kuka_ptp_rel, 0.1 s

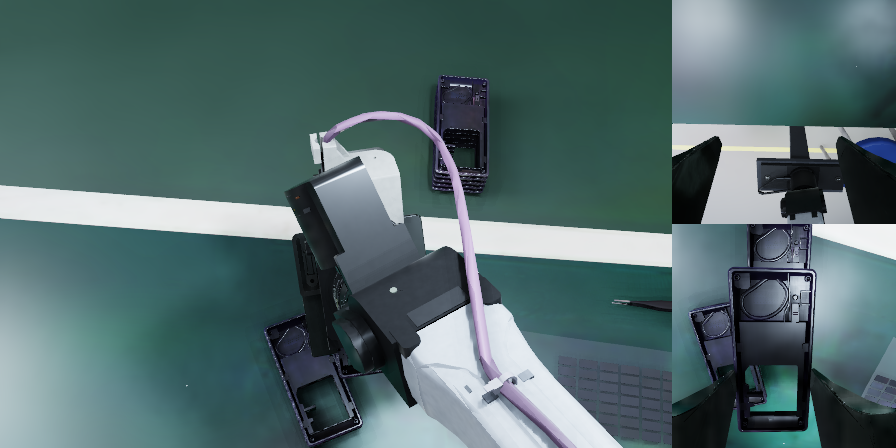R joints 34 95 69 -36 9 17, 320 -37 107, 47 13 -87, 25 -97 0, 55. L joints 12 86 110 -88 4 10, 273 280 310, 43 1 -90, 1 -100 -1, 87. Camera 69 -33 809, 44 3 -90, 7 -100 0

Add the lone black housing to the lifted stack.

R: PTP_REL {A1 0.11, A2 1.04, A3 0.65, A4 0.31, A5 0.09, A6 0.00}
R: GRIP(49.6)
